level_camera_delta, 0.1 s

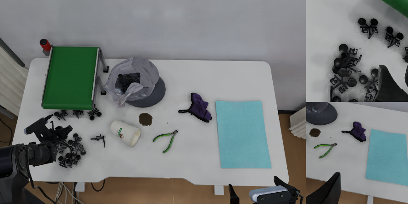R 281 761 48, -9 66 75, 98 -5 17, 125. L -376 968 261, -14 81 56, 84 -20 51, 27. Camera 1116, -1 93 37, 100 1 0

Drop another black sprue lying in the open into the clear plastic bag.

L490522494499495499501
